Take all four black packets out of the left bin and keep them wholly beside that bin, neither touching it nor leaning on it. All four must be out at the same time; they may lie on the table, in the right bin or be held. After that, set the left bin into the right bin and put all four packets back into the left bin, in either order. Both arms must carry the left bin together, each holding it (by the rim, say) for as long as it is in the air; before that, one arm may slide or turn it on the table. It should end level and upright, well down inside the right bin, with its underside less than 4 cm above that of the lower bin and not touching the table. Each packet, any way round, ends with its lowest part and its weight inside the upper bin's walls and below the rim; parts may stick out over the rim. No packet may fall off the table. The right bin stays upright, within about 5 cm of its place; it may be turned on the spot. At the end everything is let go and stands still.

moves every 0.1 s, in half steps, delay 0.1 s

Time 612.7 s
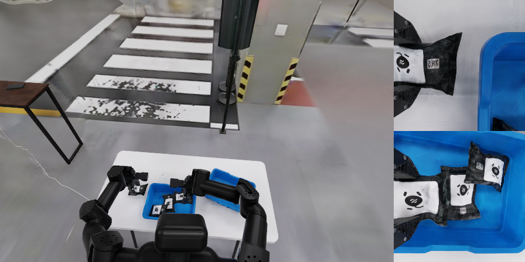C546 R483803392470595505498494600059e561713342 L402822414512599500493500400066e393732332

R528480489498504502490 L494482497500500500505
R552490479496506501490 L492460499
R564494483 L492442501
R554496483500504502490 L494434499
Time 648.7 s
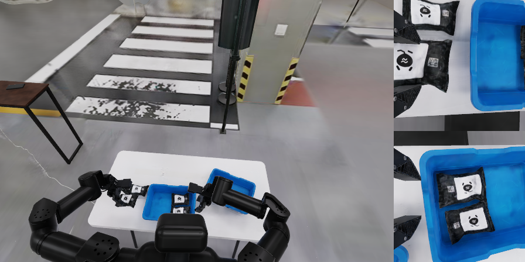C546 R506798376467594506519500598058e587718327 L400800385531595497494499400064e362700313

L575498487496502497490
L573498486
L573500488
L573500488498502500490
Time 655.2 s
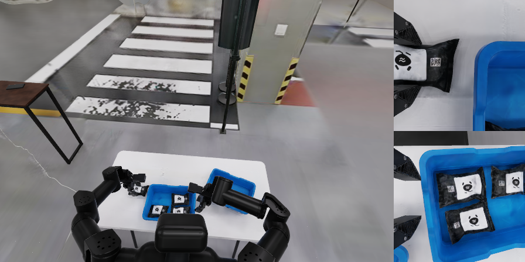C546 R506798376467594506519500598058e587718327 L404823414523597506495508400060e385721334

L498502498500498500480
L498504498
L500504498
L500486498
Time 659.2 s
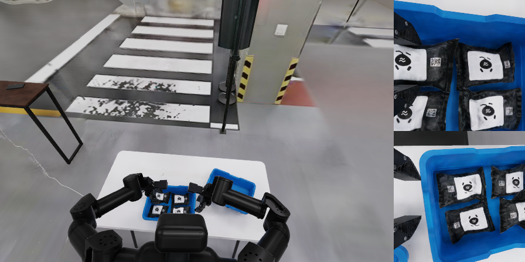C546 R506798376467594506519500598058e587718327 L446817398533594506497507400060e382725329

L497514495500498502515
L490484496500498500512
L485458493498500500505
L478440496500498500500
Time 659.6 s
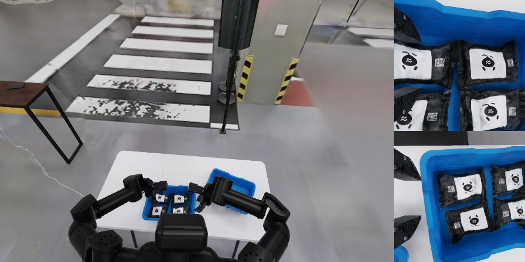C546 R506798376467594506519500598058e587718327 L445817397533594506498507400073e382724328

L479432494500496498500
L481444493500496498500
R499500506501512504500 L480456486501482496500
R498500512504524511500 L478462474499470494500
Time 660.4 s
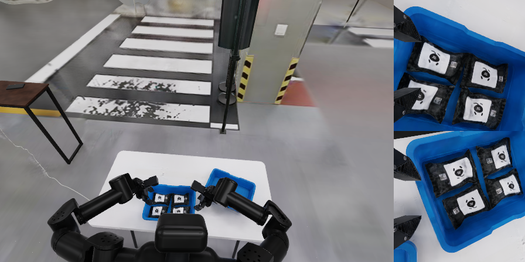C546 R505798380462590519543499590058e587727321 L437801391536592517530506405073e370718317

R495500515502536513495e491540470 L483500469497464491493
R499500520502536511495 L483500469497464491500
R495502515502536513500 L483500467497462491495
R497502516500538512500 L483500467497462491500
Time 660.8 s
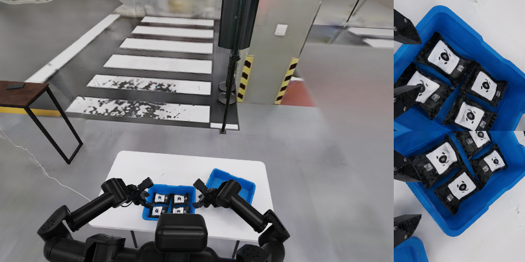C546 R504798384461586531565502576054e584737314 L433800386536590526555502417066e366717309

R497504516498538510500 L481502466497464491495
R497502518498538510500e473532477 L481502468497464491500
R497502516498536510500e479524482 L481502468497462493495e485492455
R504504521499536506500 L481502466497462493500e485488455
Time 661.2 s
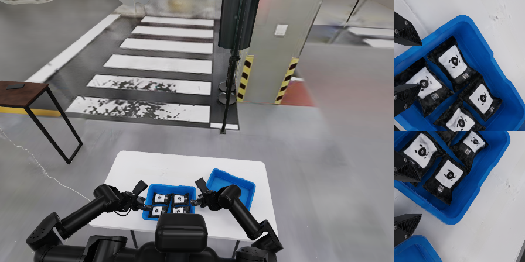C546 R503798388465584542583507556053e577746308 L430800380532588536577498436061e362714301

R497504518497538508500 L486502465498464489495
R497504518494538509500 L480504464497464491500
R497504516494538509500e468520488 L480508462495464493500
R499502516495536507500e475512492 L482508460495466493500
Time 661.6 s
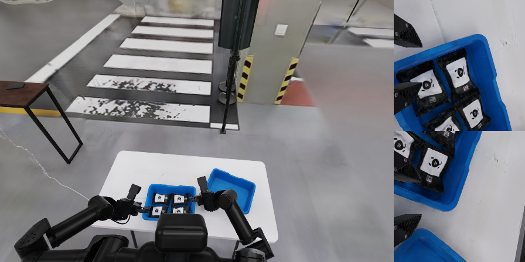C546 R502798393473583549594512530053e568752304 L426799375527585544591492460057e359708294

R499504508496520501500 L491508470497480495500
R495502507495516503500 L493510470496484497495e501524460
R500500510497520504500 L492502478499478496495e506542444
R499502508497520504500 L496500479497480493500
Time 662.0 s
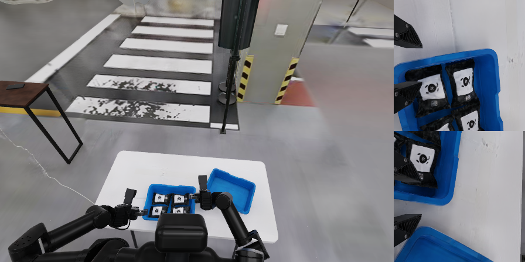C546 R502799395480584551598515513053e564754303 L423799370522585548597488477054e358705288

R499504506496514501500e499498504 L496500485499486496500
R499502506496514501500e505494509 L494502487499486496500
R504500511498516500500 L493502485499482496500
R499500508498516502500 L493500485499482496500
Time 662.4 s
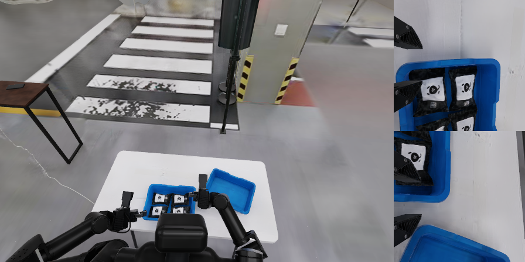C546 R502799397485585551599517501053e562755304 L422799368518585550598485489052e359710281

R497502504498510502500 L498500487499488496500
Re509496506 L499502494
Re513494506 L501502496
L501502496
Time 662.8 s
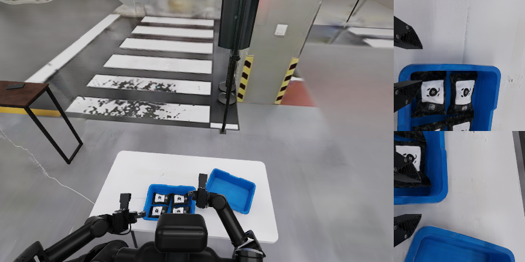C546 R501799398487585551598518495053e560755304 L421799366517585551598483496052e360712276

hold
hold
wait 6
R499512506500500500489 L505512509
R500522514500502500489 L509522518500502500500
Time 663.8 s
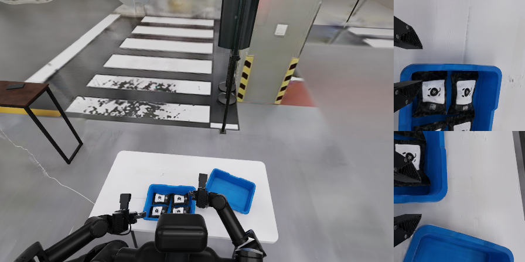C546 R502800398488585551598518495052e561755304 L422800366517585551598483496052e360713277

R499532520500502502492 L510534524
R494536521e505490519 L509538528500504502500
R495532517e506488521 L508534524
R497526516 L506526521
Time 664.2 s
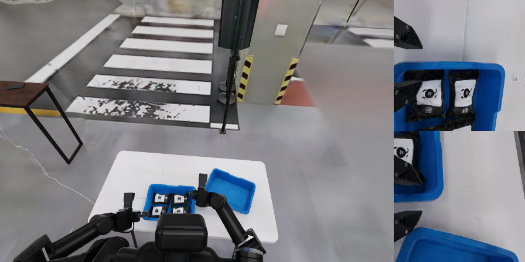C546 R501806402487585551598519493043e561754306 L424806370517585550598484494052e360715283

R496514510500500498460 L506516513500500498460
R495506503500500500460 L501506506500500498460
R496502501500500500468 L498504500500500500460
R500504500500500500484e513492508 L498504500500500502476
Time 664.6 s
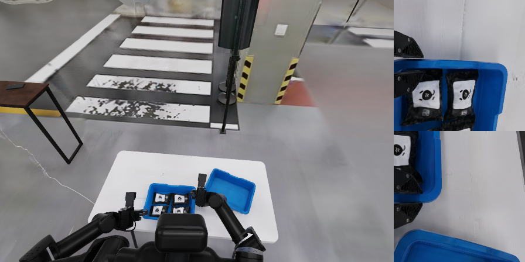C546 R501809404488585551598518494017e561753308 L424809373518585550598483494021e362719285

R500494500500500500484e516490511 L500494498500500500483
R500484498500500500484 L503486496500500500483
R500464500 L502466498500500500483
R499450504 L502450502
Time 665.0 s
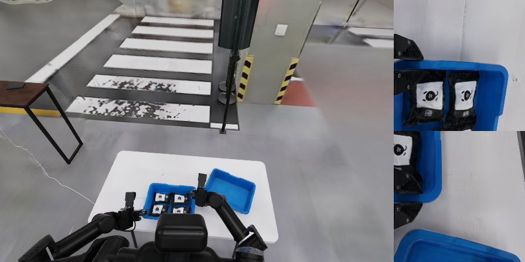C546 R501807403488586550598518493017e563752309 L424807372517585550598484495018e361718285

R499438508 L501440506
R501434506 L501436504
R499432508e510482522 L501434504
R499432506e514480525 L502436502
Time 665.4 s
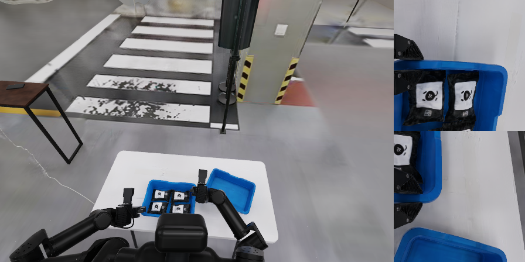C546 R501796403488586550598518493017e564750311 L424796372517585550598483495018e359710285

R499440506 L502446502
R499450506 L502456502
R499472506 L502476500
R499488506e505492509 L502490502
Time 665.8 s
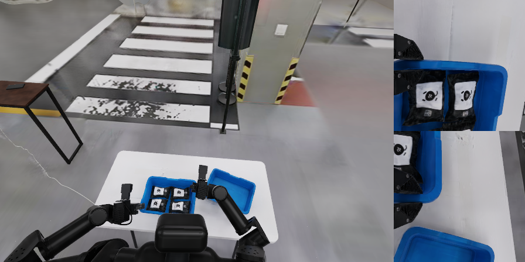C546 R501786403488586550598518493017e566748314 L424786373517585550599484495018e358709283

R500496502e505494505
R499494504
R499494504
R499496504
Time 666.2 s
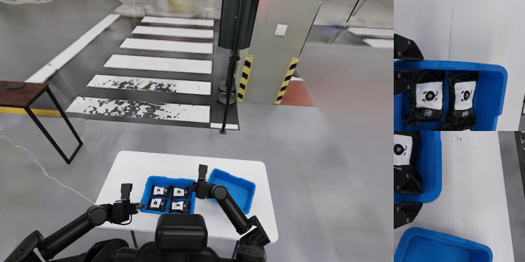C546 R501785403488585550598518493017e566747315 L424785373517585551599484495018e358708284

R500496502
R500496502
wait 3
R522498504 L521500506498502500490
R544500506500504500490 L540500515498504500490
R558500504500506500490 L553500521500508500490
R565502501498506500490 L557502520500508500490
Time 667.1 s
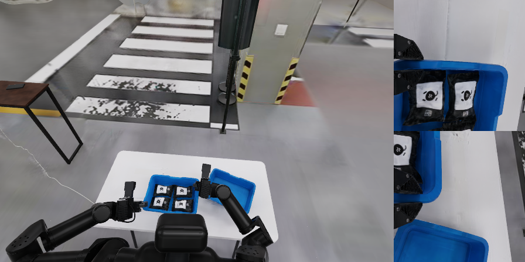C546 R507784405489585551598518491017e570746314 L430785375519585550598482493018e358701294

R565504501498506500490e547484488 L558504518499510504490
R567506501498506500490e547482486 L562510517499510504490e555452607
R568504504500506500490 L563506521500508502490
R568502504500506500490 L563504523500508500490
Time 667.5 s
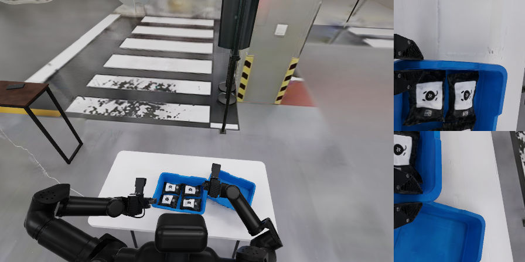C546 R521785406491585551597518487017e578743311 L442785380521585549598483488018e367679321

R566502503498506500490 L561502523500508500490
R566502503500508500490 L563502525500508500490
R568504504500508500490 L564500527502508500490
R568504504500508500490 L564500527502508500490
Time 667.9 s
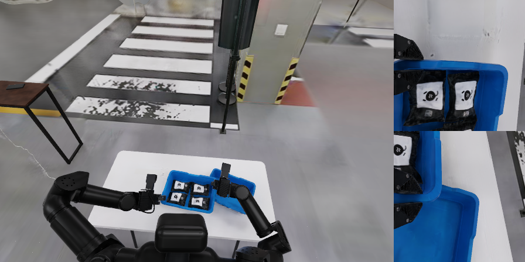C546 R535784407494585552597518482017e585740308 L455785385523585547597483483018e377677335

R568504504498506500490 L564500527500508500490
R570504504498506500490 L564500527500508498490
R570502504500508500490 L564498527502508498490
R571504502500508500490 L566498528502508500490
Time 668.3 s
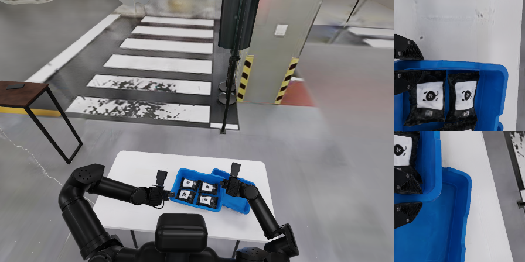C546 R549784408496585552596518477017e591737305 L468785391525585546596483478018e388676344

R571506502498508500490 L567500526500508500490
R570504504498508500490 L566498528500508500490e548512529
R568504504498508500490 L566498528502508500490
R570502504500508500490 L568498528502506498490
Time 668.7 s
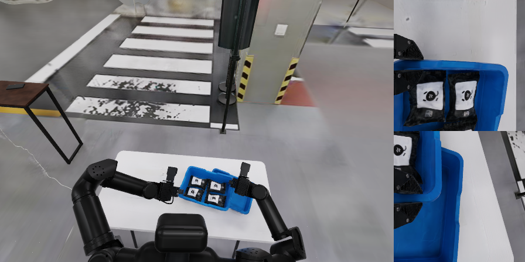C546 R563785409499585552594518472017e596734302 L481785396527585545595484473018e399677350

R570502504500508500490 L566498528502506498490
R569502502498508500490 L566498528500508498490
R568504504498508500490 L566498528500508500490
R570502506500506500490 L568496530502508500490
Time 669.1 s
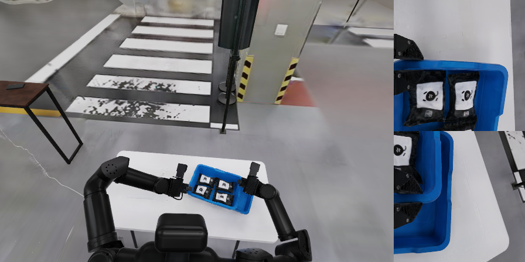C546 R576785411502585552593518467017e599730301 L494786401530585543593483468018e410679355

R570502504500508500490 L568498528502508498490
R567500501498508500490 L565498525502508498490
R542502501 L542498517
R536500502500504500490 L536496516e519520505
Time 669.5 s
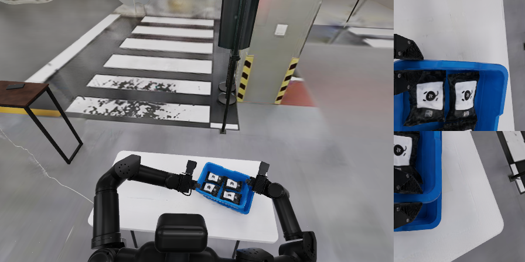C546 R589785412504585552591518463017e602727300 L506785406532585542592484464018e420681358

R536504500 L538498515500504500490e519524505
R538502501500504500490 L538498515
R530500501 L530498513
R524502500498504500490 L525498510500502498490
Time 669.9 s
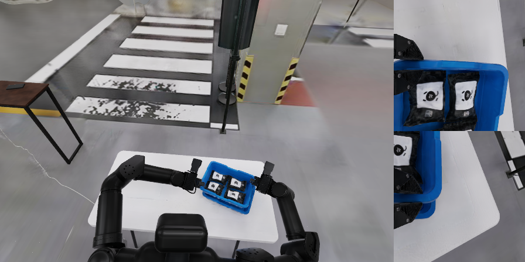C546 R596785412505585552590518461017e603725300 L513785409532585541591484462018e425684358

R520500499 L521498510
R516502501 L517498509500502500490e504522501
R516502501 L517498507e502524502
R516502499 L517498507500502498490
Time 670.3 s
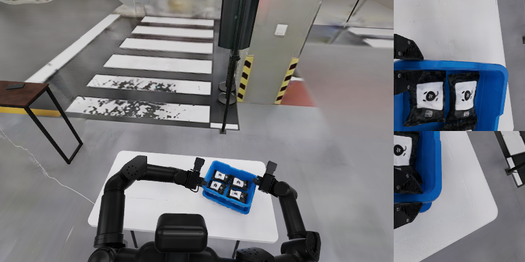C546 R599785413506585552590518460017e603724301 L516785410533585541591484461018e428686359

R516502499500502500490 L517498509
R513504498 L513498506
R507504497 L508498503
R503504496 L504498503e494512499
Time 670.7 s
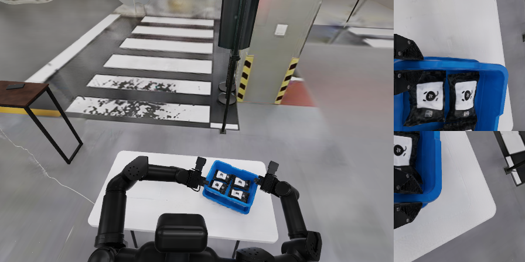C546 R601784413506585552590518459017e603724301 L519786411534585540590483460018e429688359

R502504498 L502498502e494512501
R500504498
hold
hold
